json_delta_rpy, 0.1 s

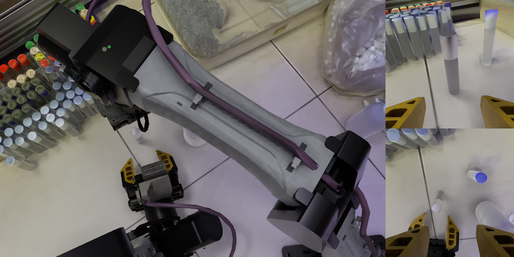R 297 85 167, 15 6 -99, 39 -92 0, 42. L 227 95 34, 96 21 -16, 20 -98 -7, 49. Camera 104 15 701, 26 -3 -97, -11 -99 0

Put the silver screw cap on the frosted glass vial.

{"right": {"rotation": {"roll": 0.0, "pitch": 0.0, "yaw": -0.2}, "grip": 0.45}, "left": {"position": {"x": 0.0, "y": 0.7, "z": -0.3}, "rotation": {"roll": 0.2, "pitch": 0.1, "yaw": 0.0}}}
